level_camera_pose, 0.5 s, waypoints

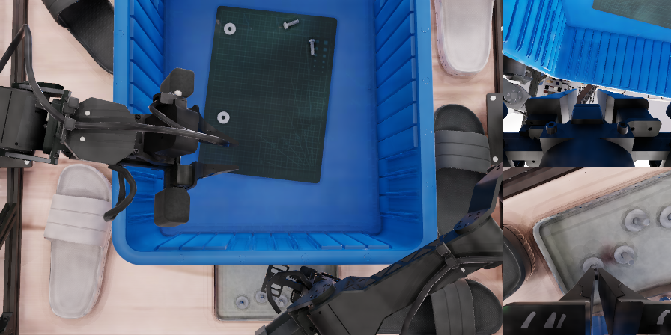R 88 822 -146, -1 100 -4, -95 0 32, 3. L -42 615 55, 88 47 -8, 0 18 98, 28. Camera 861, -2 100 6, 100 2 0
R522705214499600496405500532003 L489654264588547492500518598028

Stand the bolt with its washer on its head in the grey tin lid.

R522708214498600496405500532018
